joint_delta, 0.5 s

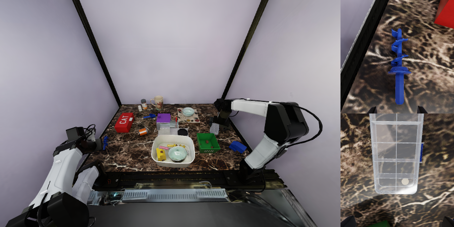R joints 12 95 69 -58 4 35, 310 -349 84, 11 -5 -99, -41 -91 0, 91. L joints 31 32 23 -45 7 9, 173 479 81, 55 20 -81, 33 -94 -1, 42. Camera -170 14 643, 76 -1 -65, -1 -100 0

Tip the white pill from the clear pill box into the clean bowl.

R496549476580511499501 L500500500500500500499
